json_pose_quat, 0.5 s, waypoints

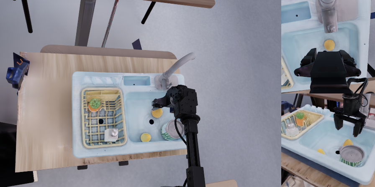R 328 -91 112, 4 -2 -100, -20 -98 1, 56. Camera 162 241 820, 28 -33 -90, -15 -94 30
{"arm": {"position": [0.328, -0.091, 0.112], "rotation": [0.006, 0.995, -0.101, 0.019], "gripper": 0.056}}

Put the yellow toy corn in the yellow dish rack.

{"arm": {"position": [0.328, -0.094, 0.057], "rotation": [0.009, 0.995, -0.100, 0.008]}}
